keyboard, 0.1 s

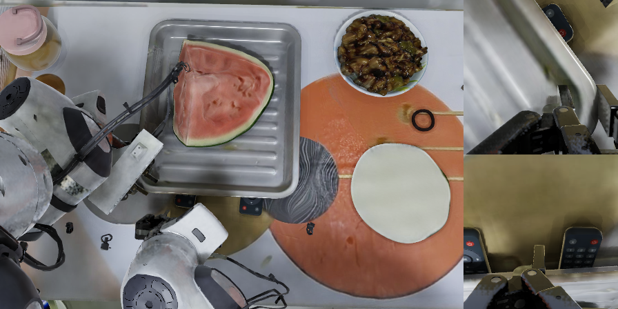R -80 1033 186, 4 89 45, -100 0 10, 60. L -154 1047 251, 40 91 -12, -60 15 -78, 24. Camera 1100, 0 96 28, 100 0 0

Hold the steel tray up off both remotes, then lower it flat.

R> a1 f3 w1 L> x23
